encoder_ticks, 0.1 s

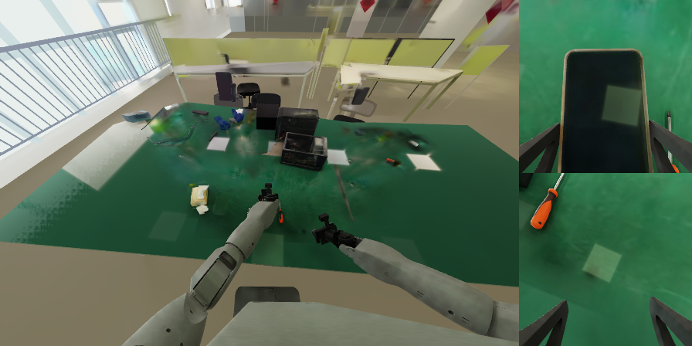R joints -4 -59 53 103 -62 -21 -21, 427 -268 131, 54 19 -82, 34 -94 0, 76. L joints 20 3 -38 -58 47 29 -39, 648 10 81, 56 5 -83, 6 -100 -1, 82. Torso joints -65. Base. Camera 159 60 959, 63 0 -78, 1 -100 0
1999,1373,2650,3219,1338,1812,1804,76,2279,2084,1615,1391,2586,2381,1609,82,-65,0,0,2048

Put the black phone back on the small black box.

1999,1373,2650,3219,1338,1812,1804,77,2280,2084,1614,1393,2584,2379,1610,41,-65,0,0,2048
